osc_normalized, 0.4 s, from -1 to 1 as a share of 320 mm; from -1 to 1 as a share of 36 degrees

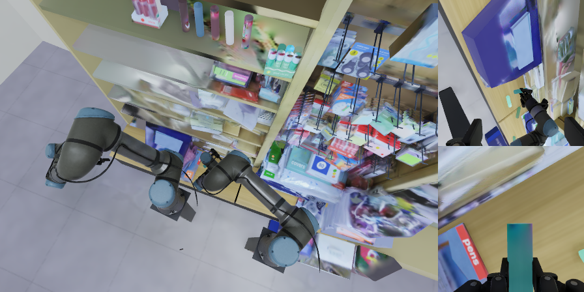R 410 278 117, 20 3 -98, -39 -91 -11, 27. L 100 740 586, 48 -42 -77, 81 -12 57, 88. Camera -68 -25 1875, 34 15 -93, 41 -91 0

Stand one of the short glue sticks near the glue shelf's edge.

[0.001, 0.000, -0.002, -0.009, 0.003, -0.001, 0.99, 0.000, 0.000, 0.000, 0.000, 0.000, 0.000, -1.00]
